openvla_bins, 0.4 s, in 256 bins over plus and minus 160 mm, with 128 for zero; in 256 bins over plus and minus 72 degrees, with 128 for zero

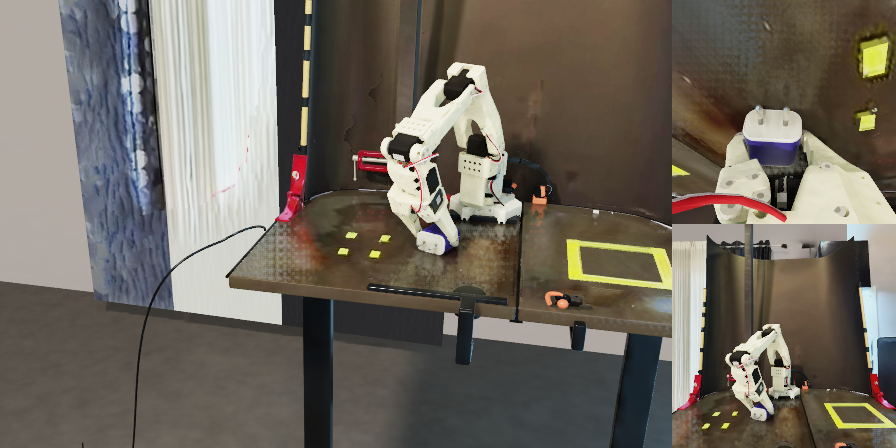R 133 17 1073, 28 71 65, -83 -16 53, 43. Camera 414, 1 -93 -36

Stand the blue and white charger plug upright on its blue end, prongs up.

130 120 122 123 125 132 58
